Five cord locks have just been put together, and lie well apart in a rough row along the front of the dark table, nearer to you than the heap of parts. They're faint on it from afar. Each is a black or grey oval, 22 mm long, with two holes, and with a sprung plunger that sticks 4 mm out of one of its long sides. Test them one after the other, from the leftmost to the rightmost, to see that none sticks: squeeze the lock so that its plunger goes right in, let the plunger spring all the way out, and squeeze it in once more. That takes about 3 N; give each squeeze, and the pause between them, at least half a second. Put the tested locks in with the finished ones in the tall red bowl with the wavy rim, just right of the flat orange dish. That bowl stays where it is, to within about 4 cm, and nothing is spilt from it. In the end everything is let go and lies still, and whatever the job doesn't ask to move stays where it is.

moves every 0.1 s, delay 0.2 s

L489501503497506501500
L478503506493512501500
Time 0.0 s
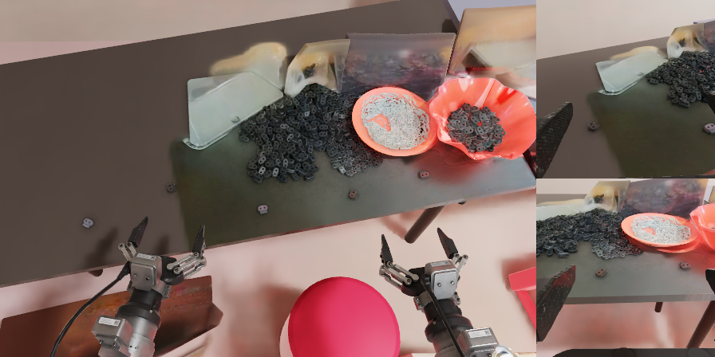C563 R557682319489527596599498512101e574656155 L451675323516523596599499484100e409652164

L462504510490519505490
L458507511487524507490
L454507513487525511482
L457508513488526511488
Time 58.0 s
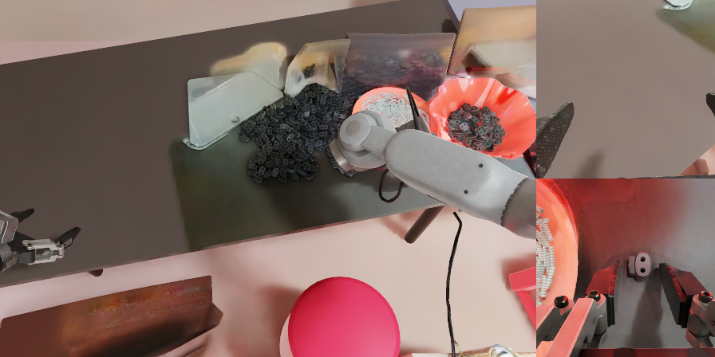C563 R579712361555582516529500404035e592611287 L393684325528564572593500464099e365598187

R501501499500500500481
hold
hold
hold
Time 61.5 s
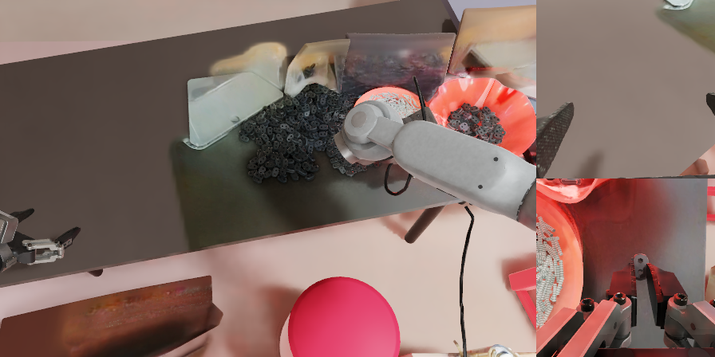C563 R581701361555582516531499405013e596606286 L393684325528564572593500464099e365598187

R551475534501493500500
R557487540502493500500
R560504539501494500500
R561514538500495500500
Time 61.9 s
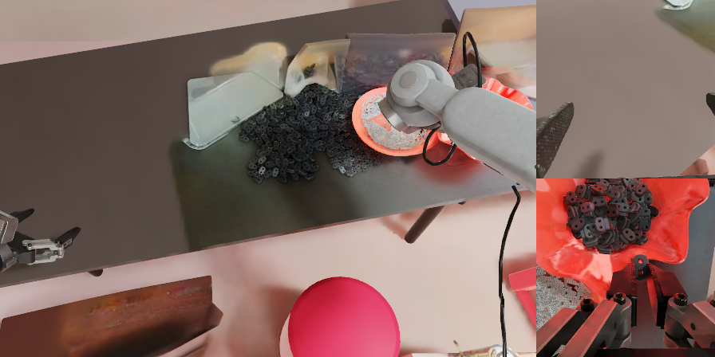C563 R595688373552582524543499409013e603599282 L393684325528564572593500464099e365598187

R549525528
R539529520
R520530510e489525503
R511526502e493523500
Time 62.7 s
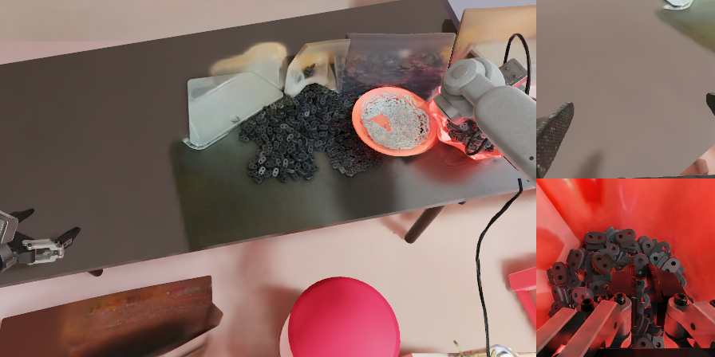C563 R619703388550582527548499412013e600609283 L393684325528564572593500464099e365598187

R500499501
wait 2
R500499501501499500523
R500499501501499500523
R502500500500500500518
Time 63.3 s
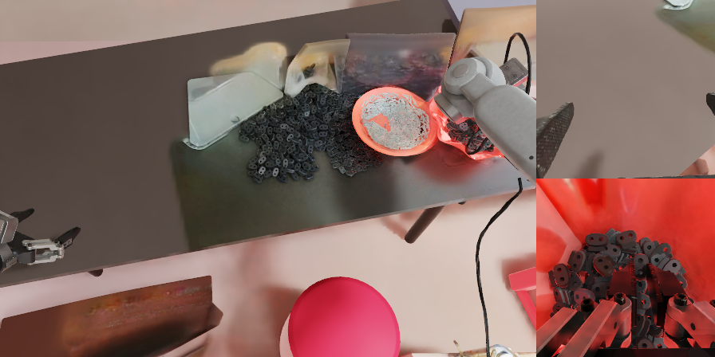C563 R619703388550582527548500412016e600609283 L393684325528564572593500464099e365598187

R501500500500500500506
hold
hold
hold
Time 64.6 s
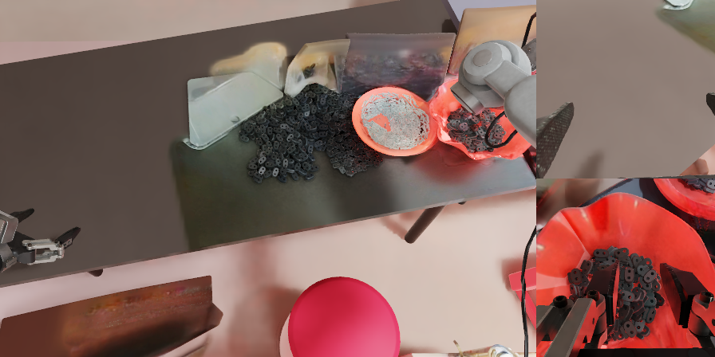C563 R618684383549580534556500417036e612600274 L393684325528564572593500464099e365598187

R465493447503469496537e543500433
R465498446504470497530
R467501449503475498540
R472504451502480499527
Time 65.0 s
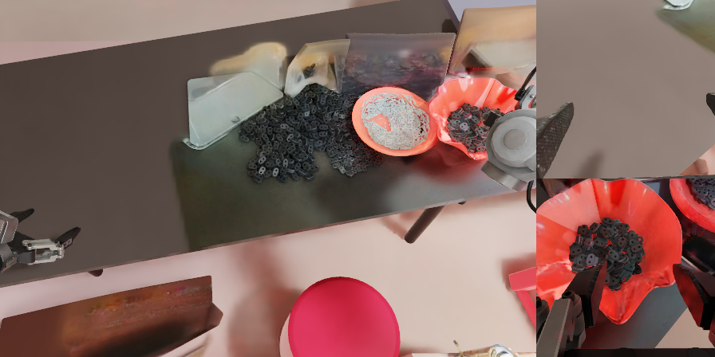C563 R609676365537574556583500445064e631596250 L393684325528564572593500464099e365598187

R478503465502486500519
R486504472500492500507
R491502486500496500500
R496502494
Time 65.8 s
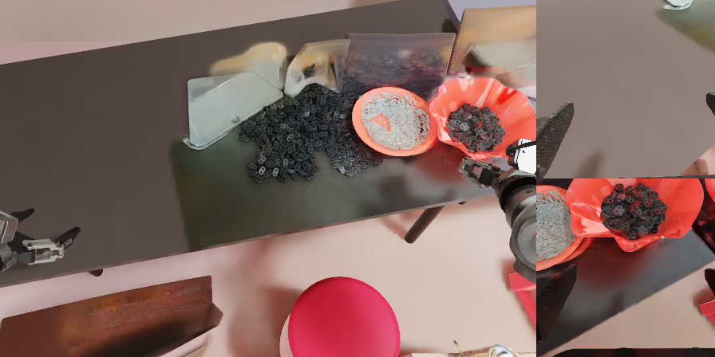C563 R599676347522571567595501469100e639594229 L393684325528564572593500464099e365598187

hold
hold
hold
hold
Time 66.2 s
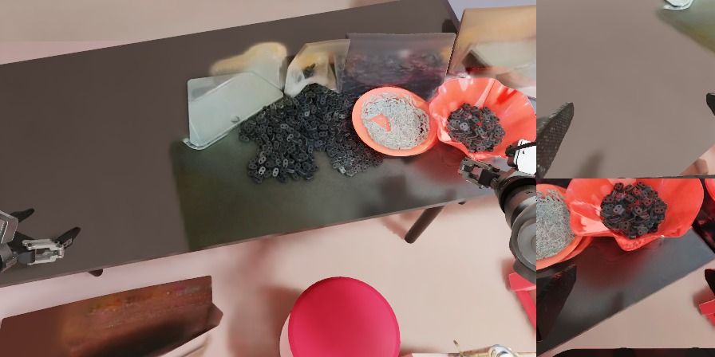C563 R599676347522571567595500469100e639594229 L393684325528564572593500464099e365598187

hold
hold
hold
hold
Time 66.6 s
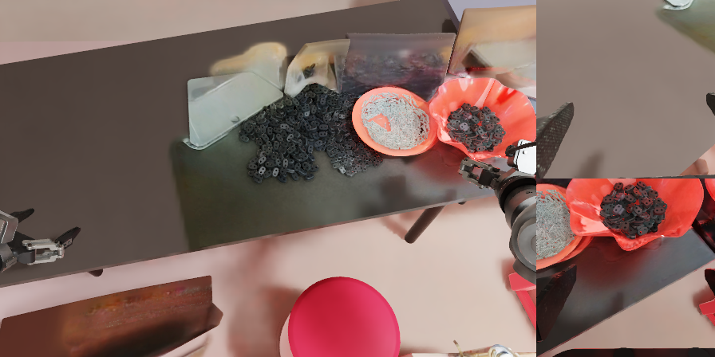C563 R599676347522571567595500469100e639594229 L393684325528564572593500464099e365598187

hold
hold
hold
hold
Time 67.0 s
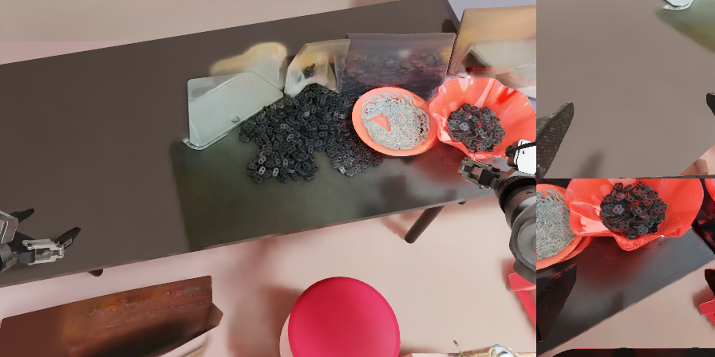C563 R599676347522571567595500469100e639594229 L393684325528564572593500464099e365598187

done
